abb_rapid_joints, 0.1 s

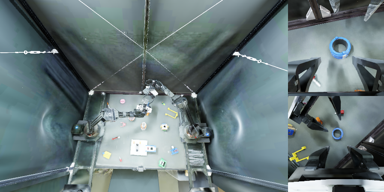R joints -51 47 -40 24 93 -89, 353 -76 91, -39 19 -90, 75 64 -19, 63. L joints 15 38 -6 55 51 -96, 265 -23 45, 69 -12 -72, -22 -98 -4, 64. Camera -196 16 1252, 43 -2 -90, 1 -100 3
T_ROB_R: MoveAbsJ [-51.3,46.9,-40.0,23.6,92.5,-88.9], vmax, fine, tool0;
T_ROB_R: g_MoveTo 62.5;
T_ROB_L: MoveAbsJ [15.1,37.8,-6.3,55.0,51.2,-96.2], vmax, fine, tool0;
T_ROB_L: g_MoveTo 63.6;

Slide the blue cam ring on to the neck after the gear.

T_ROB_R: MoveAbsJ [-51.0,47.7,-41.2,24.7,91.7,-88.7], vmax, fine, tool0;
T_ROB_R: g_MoveTo 63.6;
T_ROB_L: MoveAbsJ [15.4,38.0,-7.8,55.5,51.1,-97.0], vmax, fine, tool0;
